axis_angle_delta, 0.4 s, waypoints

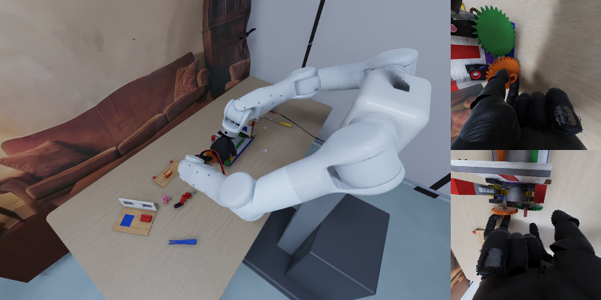R 427 100 106, -36 -32 -88, -53 -70 47, 43, tips 1 -124 193, 2 -174 196, -6 -136 119, 4 -135 105, 26 -135 103. L 525 121 40, -16 -97 -17, 67 2 -74, 17, tips 20 139 188, 21 167 185, -2 143 106, 14 142 90, 40 133 86. Camera 75 610 843, 39 -54 -75, -81 -59 0

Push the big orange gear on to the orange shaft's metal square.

right position: 0.0 0.0 0.0; rotation: 0.51 -0.34 0.79 0.1; gripper: 4.5; thumb: 0.1 -0.1 0.0
left position: 0.0 -0.1 0.1; rotation: -0.91 -0.28 -0.30 0.2; gripper: 0.0; thumb: 0.0 0.0 0.0; index: 0.0 0.0 0.0; little: 0.0 0.0 0.0
